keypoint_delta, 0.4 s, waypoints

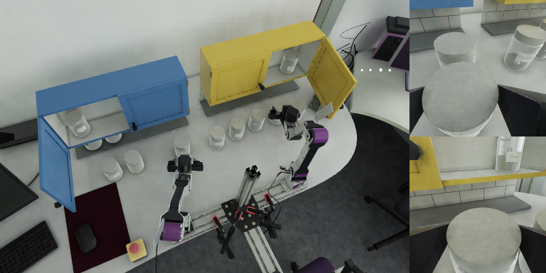R 428 1155 918, -4 33 94, 100 0 4, 77. L -86 1166 597, -1 59 81, 100 0 1, 75. Camera 1273, 1 85 53, 100 -1 0

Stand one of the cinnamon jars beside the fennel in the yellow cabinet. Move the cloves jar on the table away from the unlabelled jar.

R560356614465495465376494502 L626490549523498472609498510
